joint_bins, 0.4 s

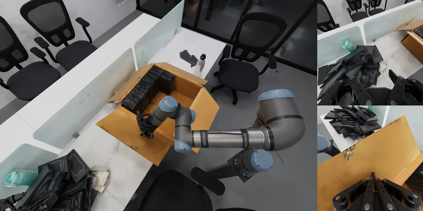R joints -35 -106 -92 -44 103 -22, 465 55 272, 8 49 -87, 98 -17 -1, 0. L joints -44 -52 -111 -86 70 43, 369 531 423, 48 -1 -88, -1 -100 0, 88. Camera 172 115 1107, 43 -25 -87, -50 -87 0

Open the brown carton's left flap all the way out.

135 121 134 116 115 145 1 128 128 128 128 128 128 255
